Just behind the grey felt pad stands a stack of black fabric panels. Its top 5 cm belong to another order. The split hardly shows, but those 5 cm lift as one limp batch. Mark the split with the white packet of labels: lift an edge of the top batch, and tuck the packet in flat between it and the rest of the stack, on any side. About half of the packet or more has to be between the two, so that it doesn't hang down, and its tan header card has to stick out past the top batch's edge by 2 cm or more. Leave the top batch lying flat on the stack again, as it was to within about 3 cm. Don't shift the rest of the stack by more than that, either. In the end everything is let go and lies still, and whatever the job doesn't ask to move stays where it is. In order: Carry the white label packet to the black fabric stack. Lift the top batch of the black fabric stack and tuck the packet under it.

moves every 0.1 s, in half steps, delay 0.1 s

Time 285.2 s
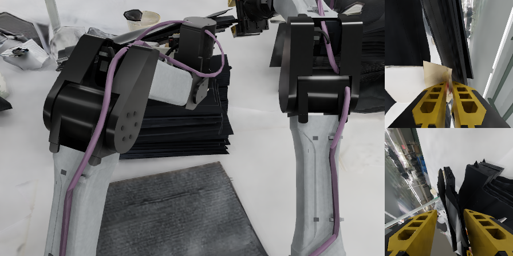C540 R520610479456556570516582445046 L490617459481520596499402520008

L491490523
L491492525
L491492523
L489490519
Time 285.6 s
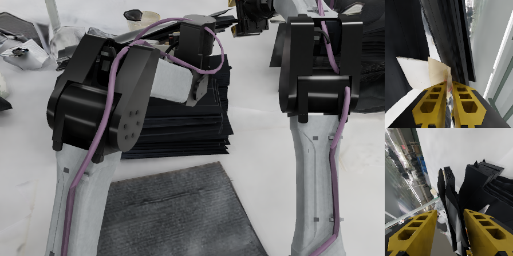C540 R520610479456556570515582445046 L490617461482520596499402520008

L488488515
L486486512
L486486512
L486486512
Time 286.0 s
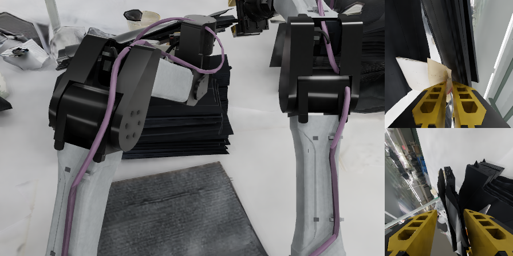C540 R520609480456556571515582445046 L490618461482521596499402521008

L486486512
L487488508
R498506498 L489490507
R499508496 L489492505
